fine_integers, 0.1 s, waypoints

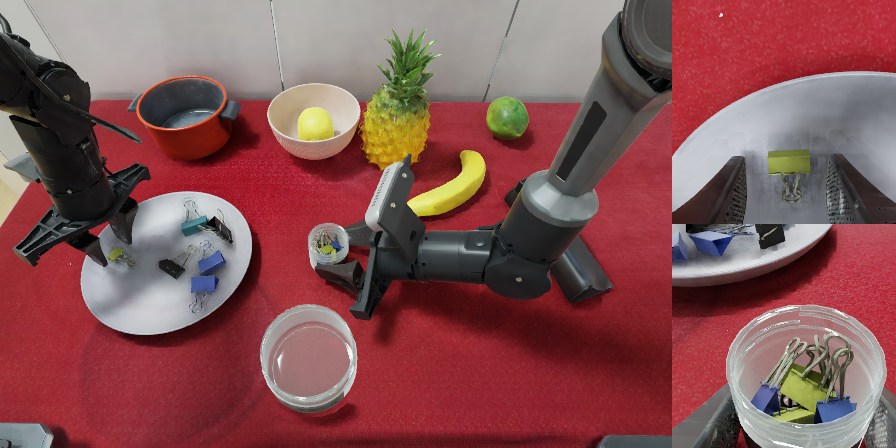R 266 -8 26, 30 85 -44, 94 -34 -1, 51. L 264 283 41, -9 14 -99, 90 -42 -14, 34. Camera -2 -22 458, 59 2 -81, 2 -100 -1
26584,-789,2573,-18352,-12837,-11399,5080,26400,28282,4117,-25182,-15887,75,3366

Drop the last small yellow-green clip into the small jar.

26513,-774,2593,-18396,-12833,-11495,4594,26294,28261,3425,-25153,-15875,107,3388
